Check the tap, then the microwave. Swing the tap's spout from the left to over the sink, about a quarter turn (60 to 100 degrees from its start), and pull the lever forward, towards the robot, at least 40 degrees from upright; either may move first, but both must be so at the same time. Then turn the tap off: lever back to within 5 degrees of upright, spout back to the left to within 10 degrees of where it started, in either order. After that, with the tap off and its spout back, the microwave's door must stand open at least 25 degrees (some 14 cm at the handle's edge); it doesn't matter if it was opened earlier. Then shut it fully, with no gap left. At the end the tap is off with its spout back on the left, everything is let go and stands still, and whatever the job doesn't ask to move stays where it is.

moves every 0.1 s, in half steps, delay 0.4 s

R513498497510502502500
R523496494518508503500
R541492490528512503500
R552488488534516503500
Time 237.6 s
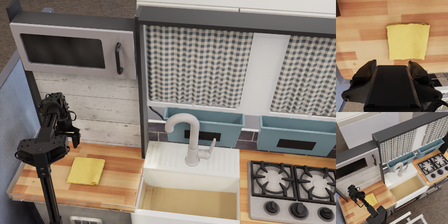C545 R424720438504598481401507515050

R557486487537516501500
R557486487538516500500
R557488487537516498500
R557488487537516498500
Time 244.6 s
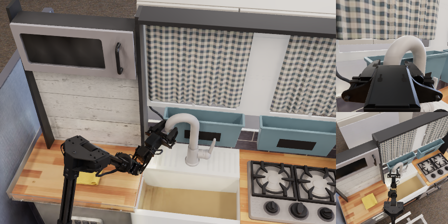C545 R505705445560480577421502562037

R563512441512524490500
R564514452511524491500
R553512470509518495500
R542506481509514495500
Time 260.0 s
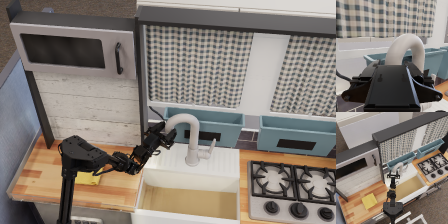C545 R504706445563484576423502564037

R427410459516478492493
R432396470519476492493
R438388484521476494500
R438386491522474492500
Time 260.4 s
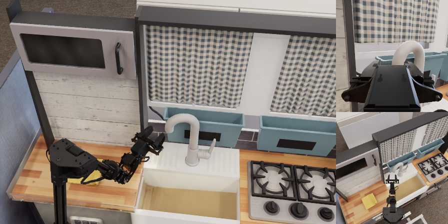C545 R495703438557481580419503559037

R443384500522474492500
R445382511521472494500
R450376528521472494500
R458378537519472495500
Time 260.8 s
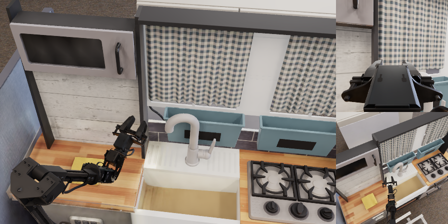C545 R481681430542466584411502545030

R470408542513478497500
R483436542509484498500
R492470528503490500500
R494494515500494503500
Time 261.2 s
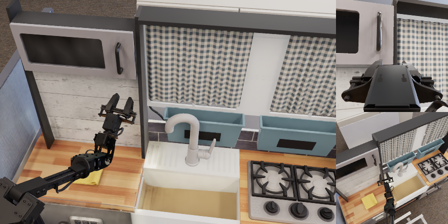C545 R473661433526455585405501530030

R495502509
R495502509
R495502509
R496502508
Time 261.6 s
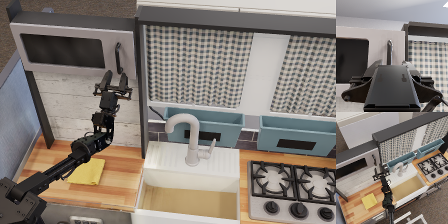C545 R470648438518448584403503523030

R496502508
R496502508
R496502508
R496502508
R495500507
R495500507
R497500505
R498500507
R498500507
R498500504
hold
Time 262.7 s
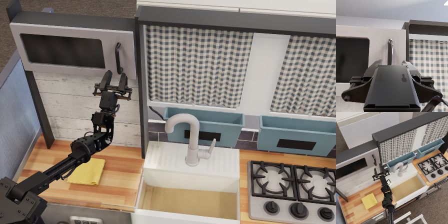C545 R470648438518449584402502522030

hold
R499496508
R500492516
R504486530
R504482540
R502486534498500501490
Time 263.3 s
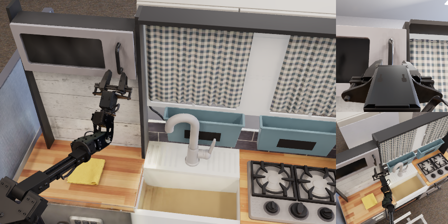C545 R470648439518449584402502521030

R500490526498500501490
R502494512501500502474
R502498506501500502478
R500502503500500503491
